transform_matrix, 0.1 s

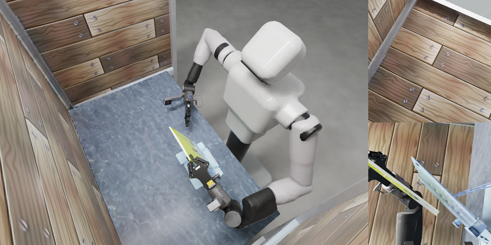R 216 -198 105, 51 85 10, 14 3 -99, 44. L 372 67 314, 17 -91 37, -88 3 47, 7. Camera 570 357 1075, -29 -48 -83, -86 51 0
right matrix: 0.847 0.142 0.513 0.216 -0.521 0.026 0.853 -0.198 0.108 -0.990 0.096 0.105; gripper: 0.044
left matrix: 0.436 -0.884 0.167 0.372 0.409 0.029 -0.912 0.067 0.801 0.466 0.375 0.314; gripper: 0.007

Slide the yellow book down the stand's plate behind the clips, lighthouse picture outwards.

right matrix: 0.847 0.142 0.512 0.216 -0.520 0.025 0.854 -0.198 0.108 -0.990 0.094 0.104
left matrix: 0.456 -0.872 0.177 0.380 0.413 0.032 -0.910 0.069 0.788 0.488 0.375 0.303; gripper: 0.000
